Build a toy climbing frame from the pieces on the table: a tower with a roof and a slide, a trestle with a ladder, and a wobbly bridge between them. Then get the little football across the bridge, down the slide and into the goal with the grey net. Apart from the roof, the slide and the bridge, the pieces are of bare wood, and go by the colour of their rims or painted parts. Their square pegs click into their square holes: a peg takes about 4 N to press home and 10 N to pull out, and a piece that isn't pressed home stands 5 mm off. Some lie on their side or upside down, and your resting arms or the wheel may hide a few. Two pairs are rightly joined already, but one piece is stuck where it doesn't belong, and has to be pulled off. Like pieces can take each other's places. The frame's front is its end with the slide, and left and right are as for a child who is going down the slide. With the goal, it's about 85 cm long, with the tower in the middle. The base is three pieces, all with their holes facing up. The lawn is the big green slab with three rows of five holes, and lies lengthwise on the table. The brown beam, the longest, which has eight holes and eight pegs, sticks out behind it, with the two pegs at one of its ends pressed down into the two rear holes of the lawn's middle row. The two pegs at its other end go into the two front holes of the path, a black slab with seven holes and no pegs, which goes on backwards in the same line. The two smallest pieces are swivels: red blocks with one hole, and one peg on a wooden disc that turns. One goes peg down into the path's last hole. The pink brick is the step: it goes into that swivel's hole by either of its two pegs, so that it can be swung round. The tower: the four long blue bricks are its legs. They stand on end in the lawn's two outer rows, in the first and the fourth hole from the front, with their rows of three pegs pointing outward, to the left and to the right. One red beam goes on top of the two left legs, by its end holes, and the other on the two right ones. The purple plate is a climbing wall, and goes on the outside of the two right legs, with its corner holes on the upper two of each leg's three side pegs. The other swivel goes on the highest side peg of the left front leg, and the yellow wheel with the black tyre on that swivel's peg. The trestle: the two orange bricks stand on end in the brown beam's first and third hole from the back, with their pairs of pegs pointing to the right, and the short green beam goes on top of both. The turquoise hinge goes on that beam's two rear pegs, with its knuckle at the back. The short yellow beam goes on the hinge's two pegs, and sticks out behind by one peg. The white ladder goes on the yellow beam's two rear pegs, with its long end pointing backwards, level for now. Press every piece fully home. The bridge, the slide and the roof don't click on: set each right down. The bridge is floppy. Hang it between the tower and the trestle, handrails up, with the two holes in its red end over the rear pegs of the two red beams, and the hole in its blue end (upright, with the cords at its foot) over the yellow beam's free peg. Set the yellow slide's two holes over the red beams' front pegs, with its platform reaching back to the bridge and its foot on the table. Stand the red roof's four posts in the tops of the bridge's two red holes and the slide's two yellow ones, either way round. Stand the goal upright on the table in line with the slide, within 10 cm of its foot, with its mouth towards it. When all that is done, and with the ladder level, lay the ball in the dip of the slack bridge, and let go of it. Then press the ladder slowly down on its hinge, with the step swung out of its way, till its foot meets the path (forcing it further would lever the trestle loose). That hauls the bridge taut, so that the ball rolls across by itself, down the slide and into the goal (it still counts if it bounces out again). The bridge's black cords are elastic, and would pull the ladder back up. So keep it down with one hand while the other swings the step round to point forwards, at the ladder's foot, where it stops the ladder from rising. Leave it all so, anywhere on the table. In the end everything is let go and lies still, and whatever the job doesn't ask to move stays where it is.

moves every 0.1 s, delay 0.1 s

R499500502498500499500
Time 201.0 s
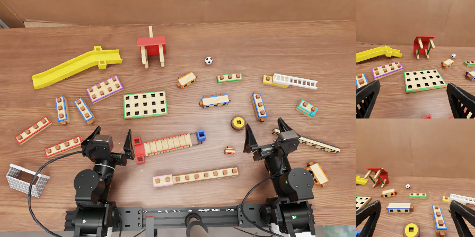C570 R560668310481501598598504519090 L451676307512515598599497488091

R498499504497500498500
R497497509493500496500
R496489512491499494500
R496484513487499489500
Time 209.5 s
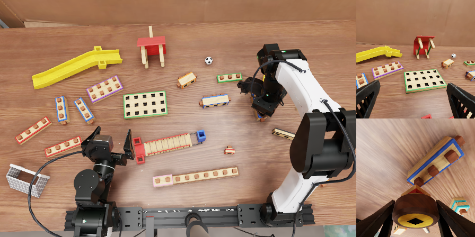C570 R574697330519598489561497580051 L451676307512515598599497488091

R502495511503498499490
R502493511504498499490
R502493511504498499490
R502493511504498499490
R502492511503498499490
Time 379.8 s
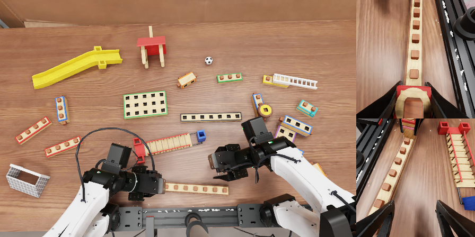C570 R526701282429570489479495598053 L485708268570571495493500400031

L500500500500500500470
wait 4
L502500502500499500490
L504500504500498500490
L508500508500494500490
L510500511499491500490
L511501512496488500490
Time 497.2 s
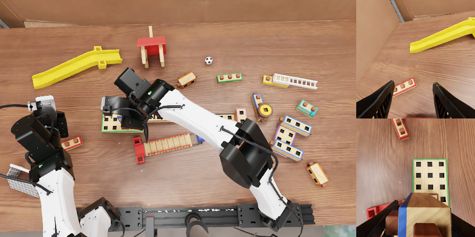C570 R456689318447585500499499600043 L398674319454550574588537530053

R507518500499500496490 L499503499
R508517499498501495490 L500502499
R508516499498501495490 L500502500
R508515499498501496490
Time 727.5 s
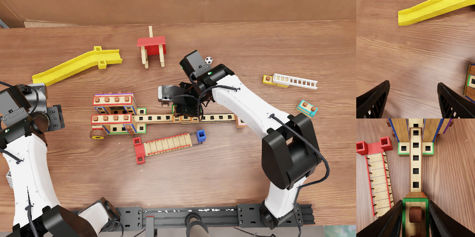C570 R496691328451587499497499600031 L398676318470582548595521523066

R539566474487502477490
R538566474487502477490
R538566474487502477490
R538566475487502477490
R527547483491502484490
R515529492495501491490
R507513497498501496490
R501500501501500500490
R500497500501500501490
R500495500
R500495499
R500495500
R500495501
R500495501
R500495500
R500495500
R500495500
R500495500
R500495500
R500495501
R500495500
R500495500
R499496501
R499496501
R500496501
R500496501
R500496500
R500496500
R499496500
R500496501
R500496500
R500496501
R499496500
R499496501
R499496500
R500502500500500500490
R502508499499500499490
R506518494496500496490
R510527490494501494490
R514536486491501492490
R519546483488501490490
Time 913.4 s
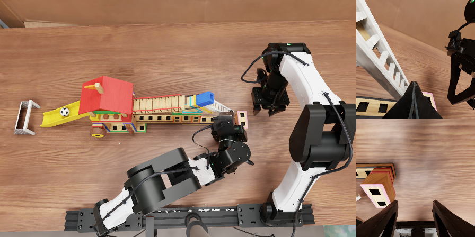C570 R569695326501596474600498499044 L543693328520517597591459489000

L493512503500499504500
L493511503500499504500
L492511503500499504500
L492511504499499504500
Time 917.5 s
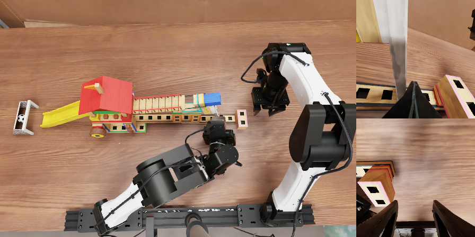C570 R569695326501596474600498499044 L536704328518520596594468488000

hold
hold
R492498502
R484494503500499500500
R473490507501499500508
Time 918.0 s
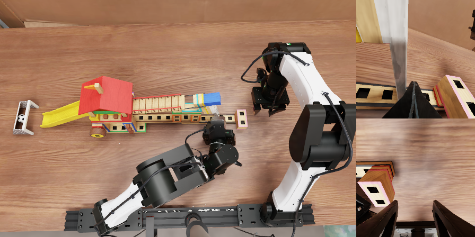C570 R569695326501597475600498499044 L536704328518520596594468489000

R461486506500498500508
R460490505500498501507
R464496504
R476505500
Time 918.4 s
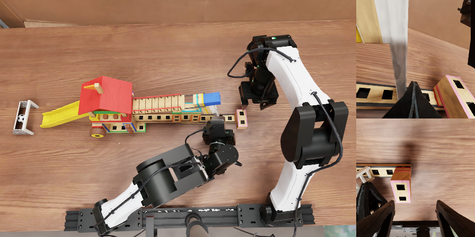C570 R559691329503597477600498503054 L536704328518520596594468489000

R484512497
R491513496
R493514493
R495512490496500500500
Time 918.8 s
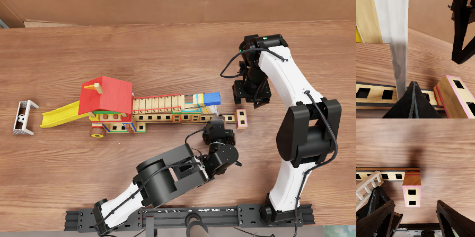C570 R555693331502598478600498501055 L536704328518520596594468489000

R495509490496499501500
R495507491497499501500
R495507491497499501500
R495506491497499501500
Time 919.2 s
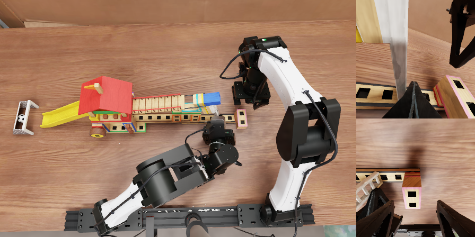C570 R555694330502597478600498501055 L536704328518520596594468489000

R495505492497499501500
R495503494
R497502496
R499501498
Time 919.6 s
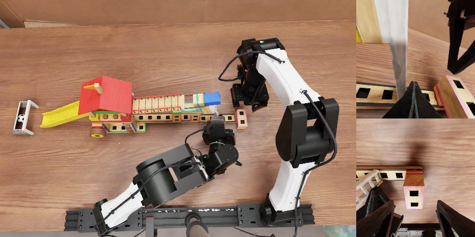C570 R554695329502597476600499502055 L536704328518520596594469489000

hold
hold
hold
R500503500
R500505500
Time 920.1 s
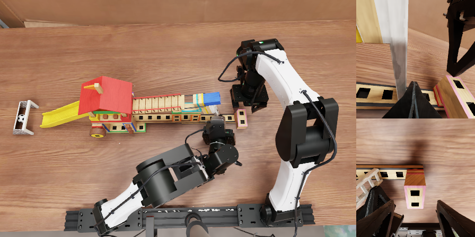C570 R554696328502597475600499502055 L536704328518520596594469489000

R500511498
R500515498
R500518496
R500519496
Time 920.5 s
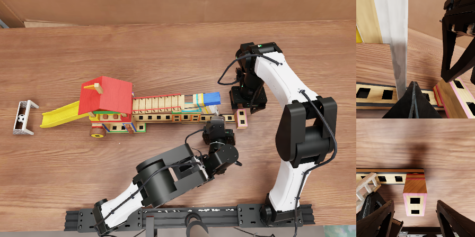C570 R553700328501597476600499502055 L536704328518520596594468489000

R500518495
R500516496
R500512496
R500510497
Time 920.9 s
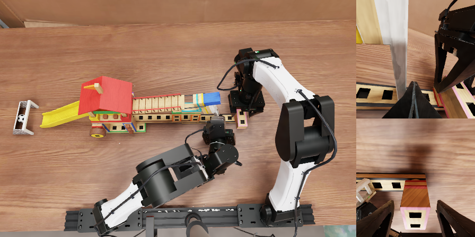C570 R553705327501597477600499502055 L536703328518520596594468489000

R500507497
R500505498
R500504498
R500503499
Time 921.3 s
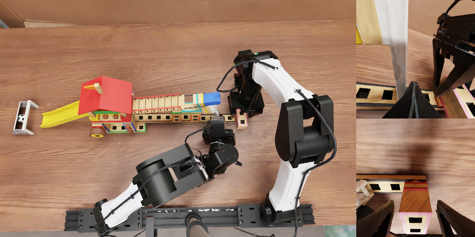C570 R553705327501597476600499502055 L536703328518520596594468489000

R500503499
R500503499
R500503499498500499460
R501502500499500499460
R500500501500500499467
R500500501500500499470
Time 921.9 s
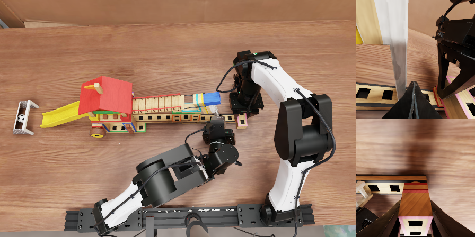C570 R553706327502597475600499502031 L536703328518520596594468489000

R500500501500500499470
R500500501500500499470
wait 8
R501500501500504500490
R502499501500508500490
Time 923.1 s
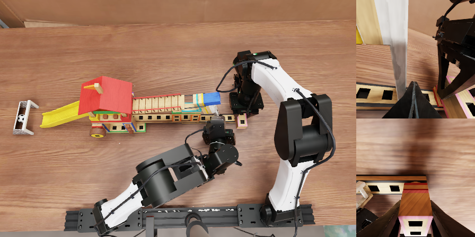C570 R553706327502597475600498501031 L536703328518520596594468489000

R502499501500515500490
R501499501500522501490
R500499500500528501490
R499499499500532502490
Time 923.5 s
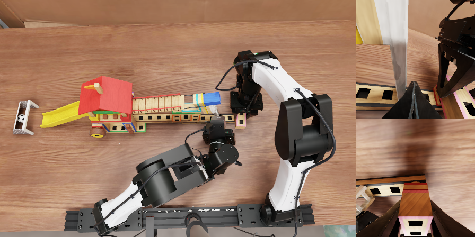C570 R553706327500597475599497489031 L536703328518520596594468489000

R499499499500534502490
R499499499500535502490
R500499500500535501490
R500499500500535501490
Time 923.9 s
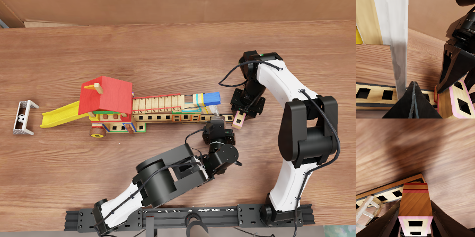C570 R552706327491597476591498458031 L536703328518520596594468489000

R500499500500535501490
R500499500500535501490
R501499500500535501490
R501499501500535501490
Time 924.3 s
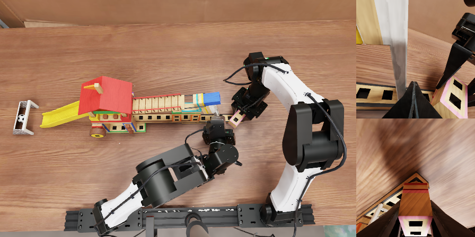C570 R552706327483597482569498428031 L536703328518520596594468489000

R501499501500535501490
R501499501500535501490
R501499501500535501490
R501499501499535501490
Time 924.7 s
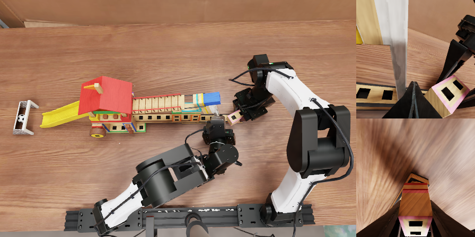C570 R552706328479597489541499409031 L536703328518520596594468489000

R502499501499533501490
R502499501499532501490
R502499501500526501490
R502499500500521501490
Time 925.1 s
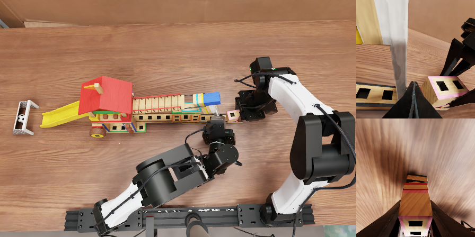C570 R551706329477597495515498401031 L536703328518520596594468489000

R502499500500514501490
R502499500500508501490
R502499500501504501490
R502499499
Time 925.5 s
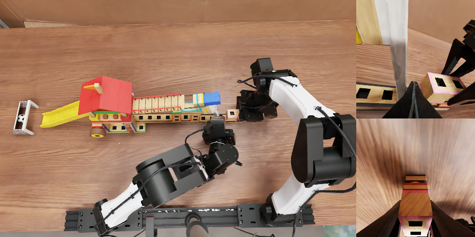C570 R551706329476597497502498400031 L536703328518520596594468489000

R502499499
R502499499
R502499499
R502499499
R502499499501501501514
R502499499501501501514
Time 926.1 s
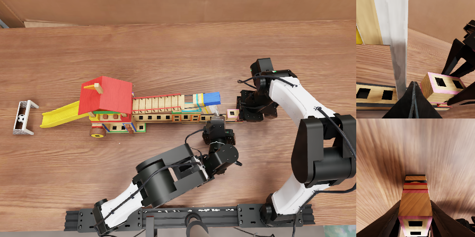C570 R551706329476597497501498400032 L536703328518520596594468489000

R502499500501501501512
R502498500
R502497500
R502497500
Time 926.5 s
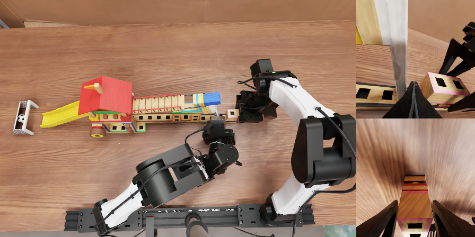C570 R551707329476597497501498400044 L536703328518520596594468489000

R501494501500500500500
R500491502500499499500
R502480503
R504469506
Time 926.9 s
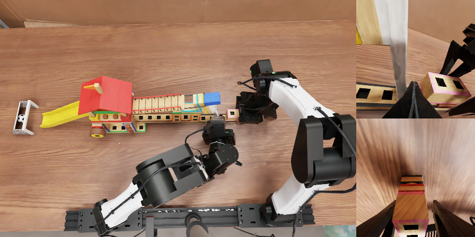C570 R551707327476597496501496400044 L536703328518520596594468489000

R505460509505499499500
R506454510507499500500
R509452510507499500500
R512454510506499500500
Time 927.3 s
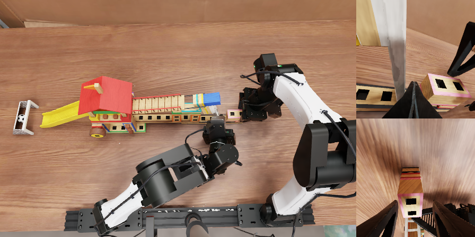C570 R553696327476597494500494400044 L536703328518520596594468489000

R512462510505498500500
R511469509504498499500
R507477508504497500500 L500499499
R504484508505497500500 L501498498
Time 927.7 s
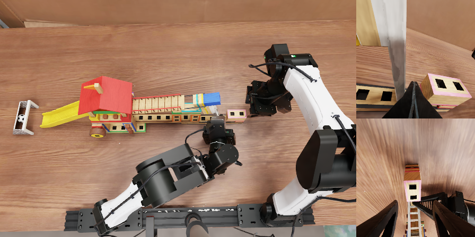C570 R556688328476597494500494400044 L536703328518520596594468489000

R502489506504498500500 L502494498500499499500
R501490505504498499500 L503490497
R501489505504498499500 L504486497501498498500
R501489505504498500500 L504484497501498497500
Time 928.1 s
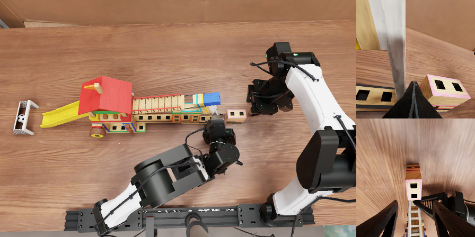C570 R556688328476597495500495400044 L536702328517520596594468490000

R502490505503498500500 L505485496501499497500
R501493503 L506487496
R501496502 L508489496500500497500
R501498501 L509490495
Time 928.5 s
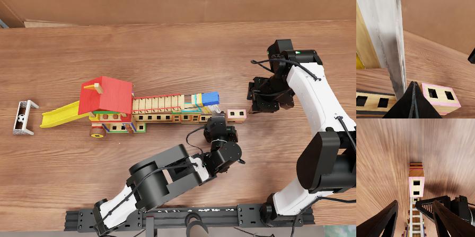C570 R556686329476597497502497400044 L537697329516519597594466492000

L509489495500500497500
L508489495500501497500
L508489495501501497500
L508491494
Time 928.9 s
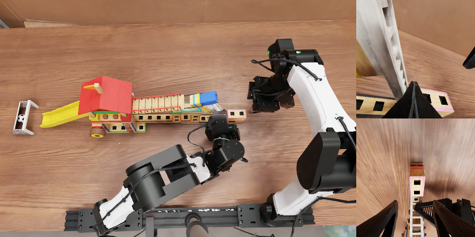C570 R556685330476597497502497400044 L537695329515519597593463492000

L509493494
L509494494500502498500
L510493492
L511493490
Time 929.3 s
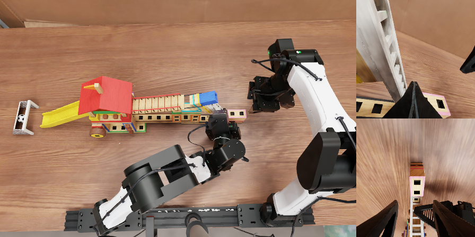C570 R556685330476597497502497400044 L537693330514518597592462493000

L513491488
L515488485
L515484483501503498500
L513481483501503498500
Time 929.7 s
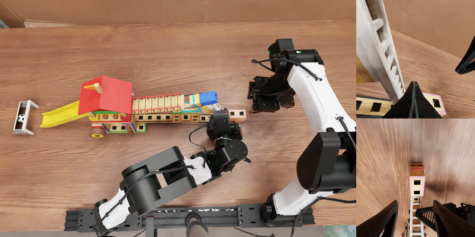C570 R556685330476597497502497400044 L538691329514518597592462494000

L508480479501503498500
L504480475
L498483468500502500500
L492490463498502503500
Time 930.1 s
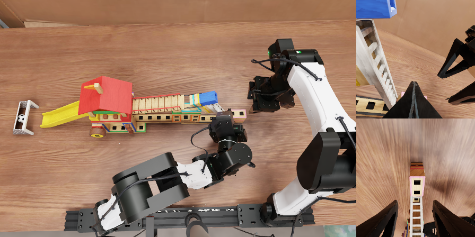C570 R556685330476597497502497400044 L539683324515516598591459493000

L492497467498502504500
L494499473
L497505482
L499509486499502503500
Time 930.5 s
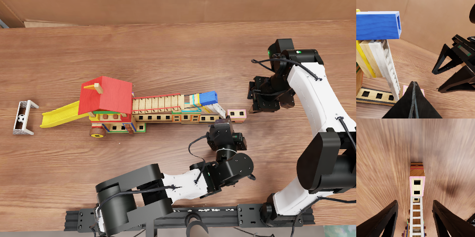C570 R556685330476597497502497400044 L537677317515517597591459493000

L500510488499502503500
L501510489499503503500
L502510489499503504500
L502509489499503504500
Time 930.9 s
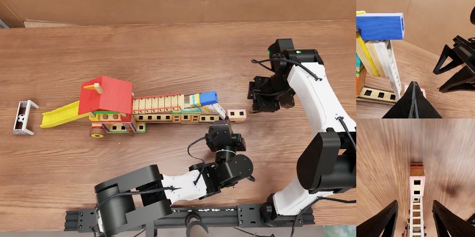C570 R556685330476597497502497400044 L536678316515517597591459493000

L503507491499503503500
L501505495
L500503498
hold
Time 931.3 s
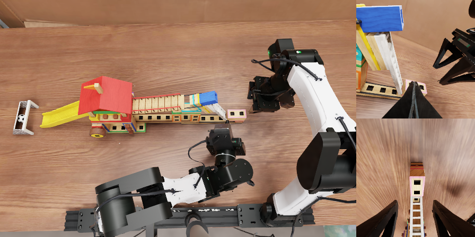C570 R556685330476597497502497400044 L537680314516518597592461492000

hold
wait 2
L501500500500500500540
L501500500500500500540
L501500500500500500532
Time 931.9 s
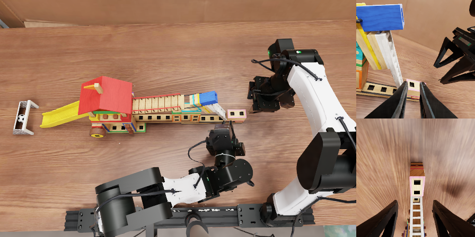C570 R556685330476597497502497400044 L536680314516518597592462492040

L501500500500500500511
L501500500500500500505
hold
hold
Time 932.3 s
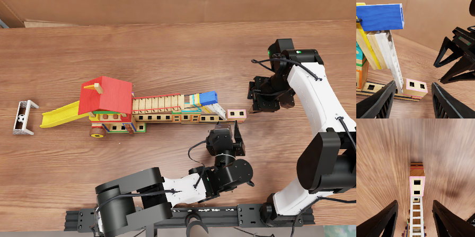C570 R556685330476597497502497400044 L537680314516518597592462492050

hold
hold
hold
hold
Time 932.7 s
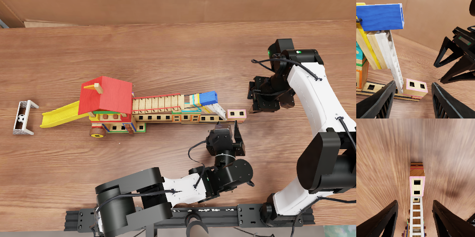C570 R556685330476597497502497400044 L536680314516518597592462492050

hold
hold
hold
hold
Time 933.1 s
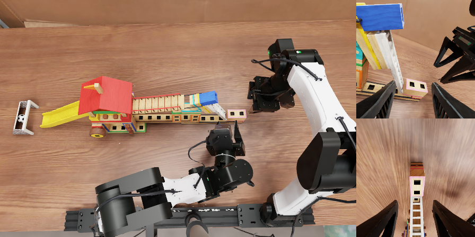C570 R556685330476597497502497400044 L536680314516518597592462492050

hold
hold
hold
hold
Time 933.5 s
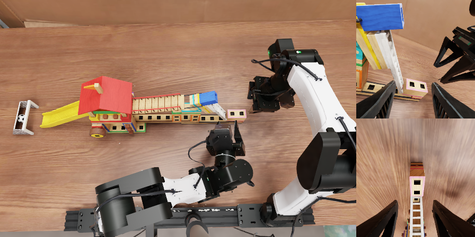C570 R556685330476597497502497400044 L537680314516518597592462492050

done
